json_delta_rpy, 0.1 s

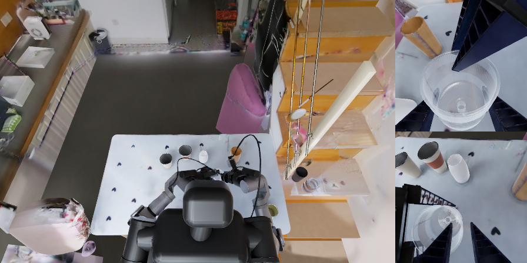R 402 -134 155, 54 48 -69, 42 -87 -27, 31. L 396 -95 113, 36 -71 -61, -93 -28 -22, 72. Camera -125 -9 1427, 54 2 -84, 0 -100 -2

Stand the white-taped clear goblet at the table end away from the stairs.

{"right": {"position": {"x": -5.5, "y": -5.9, "z": 8.1}, "grip": 0.31}, "left": {"position": {"x": 0.0, "y": -0.2, "z": 0.3}, "grip": 0.30}}
